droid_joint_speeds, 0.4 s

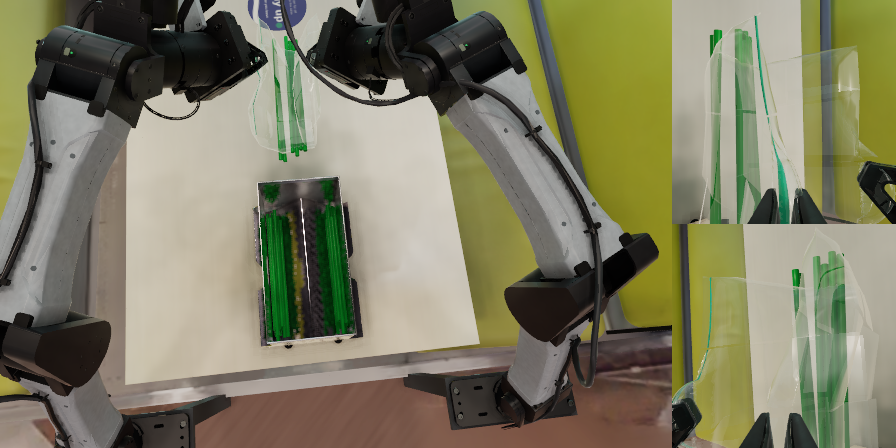R joints 26 118 129 -55 -17 47, 468 -32 297, 49 55 -68, -6 -75 -66, 8. L joints -22 119 130 -58 23 -41, 468 48 298, 43 -60 -67, 0 -74 67, 8. Camera 89 10 826, 27 -8 -96, -11 -99 5

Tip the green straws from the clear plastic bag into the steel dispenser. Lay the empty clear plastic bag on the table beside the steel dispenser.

[0.12, -0.43, -0.51, 0.10, 0.05, 0.07, 1.00, -0.13, -0.46, -0.56, 0.15, -0.11, -0.12, 1.00]
